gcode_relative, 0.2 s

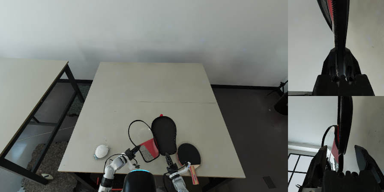R 264 -146 102, 94 33 0, 6 -16 -98, 51. L 312 29 117, 70 -68 -21, 5 35 -94, 12. Camera -73 -16 1034, 67 1 -74, 1 -100 -1

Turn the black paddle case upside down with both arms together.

T1 G91 G1 X8.4 Y3.0 Z1.3 A0.0 B0.0 C0.0 S50.4
T2 G91 G1 X0.0 Y0.0 Z0.0 A0.0 B0.0 C0.0 S0.0
